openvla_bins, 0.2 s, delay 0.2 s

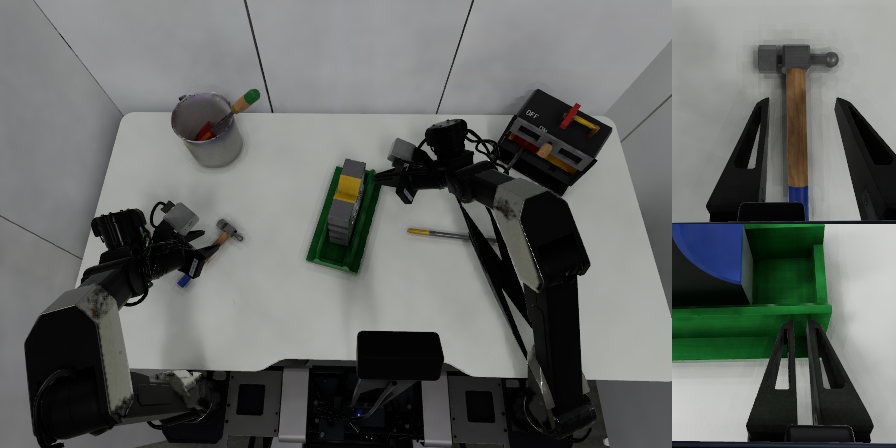R 95 -98 897, -79 0 61, 30 -88 38, 11. L -257 34 824, 44 -24 86, 79 56 -25, 43. Camera 824, -2 -39 -92

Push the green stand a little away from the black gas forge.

129 130 129 128 128 128 30 128 128 128 128 128 128 116
